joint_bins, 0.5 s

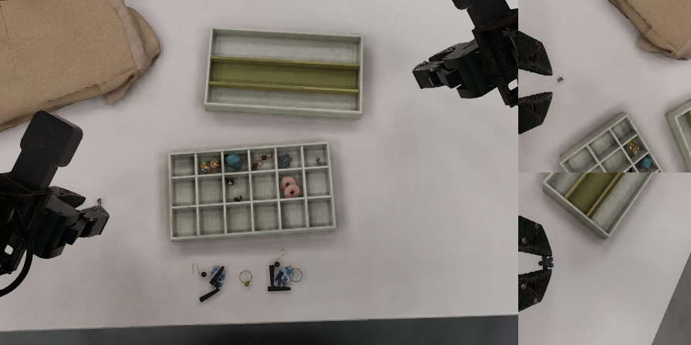R joints -37 -34 42 -73 -34 54 14, 543 -254 56, 38 22 -90, 50 -87 0, 17. L joints -14 53 -39 -110 63 60 19, 359 224 55, 30 -18 -94, -52 -86 0, 22. Camera 157 3 943, 26 -1 -97, -4 -100 0

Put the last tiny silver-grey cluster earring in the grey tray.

128 128 128 128 128 128 128 24 129 129 128 131 127 125 125 57
